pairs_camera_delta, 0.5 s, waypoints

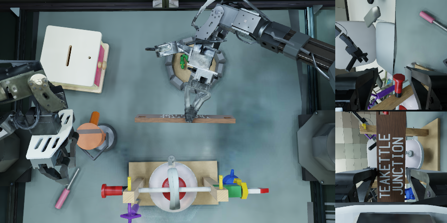R 46 8 647, -34 93 16, 4 -16 99, 48. L -206 126 605, 2 84 55, -2 -54 84, 41. Camera 858, 0 -12 -99

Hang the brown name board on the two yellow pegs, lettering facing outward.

R: position x=-23 y=+52 z=-36 rotation rx=-15.9 ry=-1.2 rz=-1.0 grip=-43 | L: position x=+0 y=+0 z=+0 rotation rx=+0.0 ry=+0.1 rz=+0.0 grip=+1
